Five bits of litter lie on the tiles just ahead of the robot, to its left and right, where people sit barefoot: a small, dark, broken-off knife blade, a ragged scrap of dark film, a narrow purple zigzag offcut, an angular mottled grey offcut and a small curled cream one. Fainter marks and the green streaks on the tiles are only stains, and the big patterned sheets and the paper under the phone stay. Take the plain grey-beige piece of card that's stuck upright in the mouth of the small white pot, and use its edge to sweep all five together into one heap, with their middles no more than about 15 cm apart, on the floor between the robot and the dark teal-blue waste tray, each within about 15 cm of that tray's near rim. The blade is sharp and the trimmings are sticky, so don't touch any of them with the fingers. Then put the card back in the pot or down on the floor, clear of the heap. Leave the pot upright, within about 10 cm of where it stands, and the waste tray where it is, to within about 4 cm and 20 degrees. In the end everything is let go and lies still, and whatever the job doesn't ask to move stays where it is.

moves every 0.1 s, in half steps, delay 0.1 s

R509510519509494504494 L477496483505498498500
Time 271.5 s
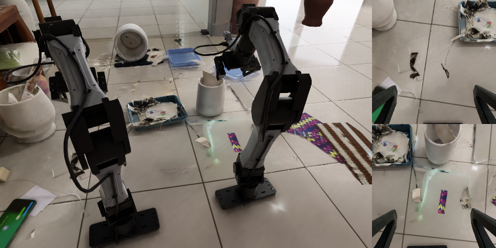C538 R536594441487590542595499531098 L421596407483588545595502532098

R518520538516490509494 L452492464510498498500
R523526543517484512500 L445488456512500497500
R515522537520478515493 L453482453518506499500
R506516535523474517493 L460474452523510501500
R501512529523474517500 L463472454526512505500
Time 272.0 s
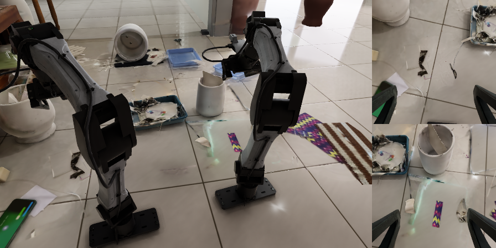C538 R542599450482584551594500534088 L409596398481586547592498540098

R497510527523472517493 L470466452528512510500
R496508529526472516493 L473464451529512513500
R495508526526474516500 L476462455528512516500
R494512528525474517493 L479458454528510521500
R494512530524474519493 L480454450530508526500
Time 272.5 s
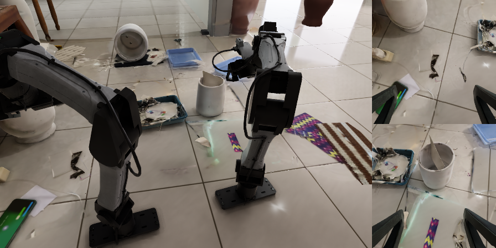C538 R546603457469573561589501545078 L397591385475578558590497544098

R493512527523476518500 L486454457527508527500
R493520536524472521494 L502464481519512521500
R494524543527470523494 L512476503513514514500
R491532551529470523490 L513482510509512508500
R485532546525470524493 L512486507508508506500
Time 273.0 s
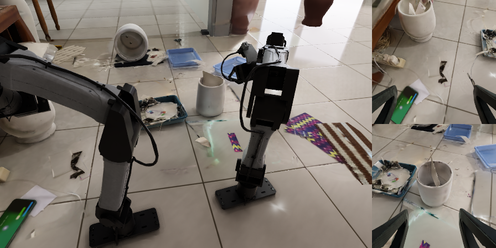C538 R548607467455556569583498556066 L393587377468569565590501544098

R483524530517474521500 L510486507507506505500
R482518523512480518493 L509488504507504505500
R483514519509486515493 L509490504505502504500
R483514519504488511500 L507492503
R483518514500490511500 L502496501
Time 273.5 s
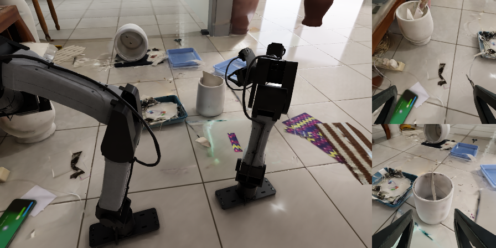C538 R547611475443543570576495565055 L395585378468566568591502541098

R486514513500492511500
R484510513500494509500
R480512511498492510500
R480516511498492510500 L498502499
R480514511499492508500 L498502499
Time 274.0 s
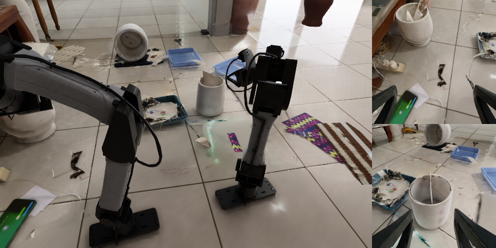C538 R547613479441540570575495566054 L395585378467565568591503541098

R482510505499494508500
R483508499497494507500
R484508497497494507500
R486508496495494507500
R486508496495496507500
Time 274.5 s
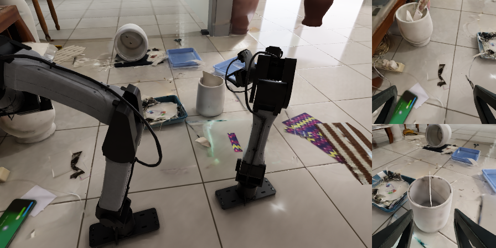C538 R547614480440538570574495567054 L395585378468565568591502541098

R486508496495496507500
R488506497498496506500
R492504499
R496502500
hold
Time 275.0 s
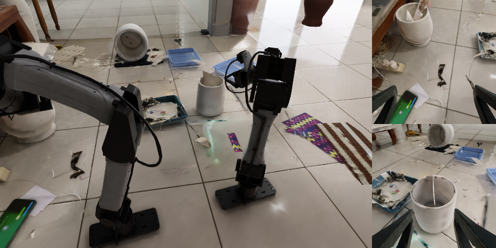C538 R545615480437538568573498568054 L395585378467565568591503541098

hold
hold
hold
R486518518509498508500
R470536535520494520500
R473544523504496521500
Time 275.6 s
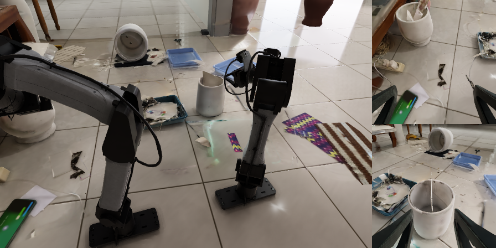C538 R544614482436530571572490569054 L395585378467566568591503541098

R468552519488496523500
R471526527497500516500
R467522531501500513500
R480526520493502510500
R489522521492504508500
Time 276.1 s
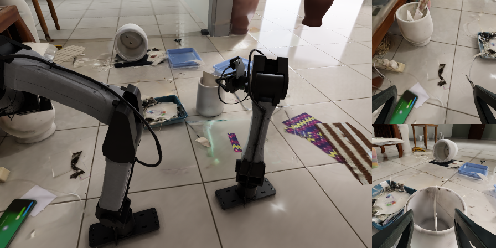C538 R536622488430520568569495572054 L395585378467566568591503541098

R492512523497506503500
R489510526497506501500
R493506525498508499500
R499498528501508498500
R500496530503510497500
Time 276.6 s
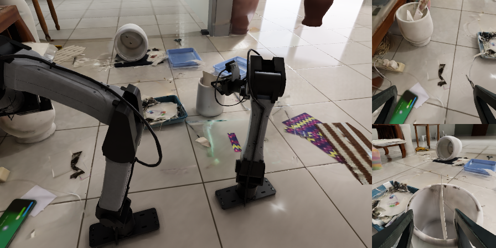C538 R532626489428521566568500574054 L395585378467566568591503541098

R499498532502508496500
R497500532501508498500
R501502529499508497500
R503504523498508499500
R506504520498508499500
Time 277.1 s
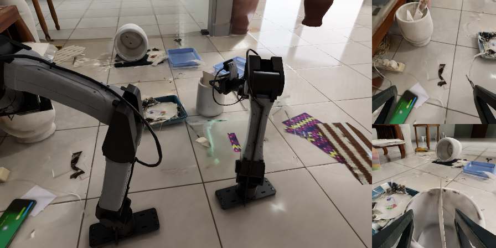C538 R531626492428520567568498574054 L395585378467566568591503541098

R507504518498508499500
R507504518498508499500
R507504518498508499500
R506504516496508498500
R507504509496506498500
